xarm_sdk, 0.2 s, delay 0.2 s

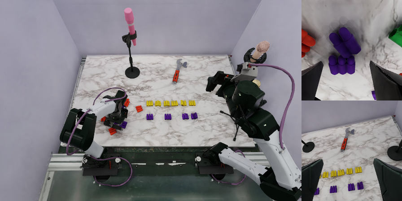R 242 -251 403, 99 -4 -15, -7 -98 -18, 87. L 217 210 16, 5 12 -99, 96 -29 1, 77. Camera -174 46 947, 51 -1 -86, -1 -100 0
right.set_servo_cartesian([242.4, -250.6, 403.2, -130.2, -76.4, -53.0])
right.set_gripper_position(850)
left.set_servo_cartesian([216.5, 209.6, 16.1, 179.3, -7.6, 73.1])
left.set_gripper_position(750)

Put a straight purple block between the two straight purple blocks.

right.set_servo_cartesian([242.3, -250.7, 403.4, -129.9, -76.4, -53.3])
left.set_servo_cartesian([211.8, 205.3, 16.1, 179.9, -4.7, 73.1])
left.set_gripper_position(753)
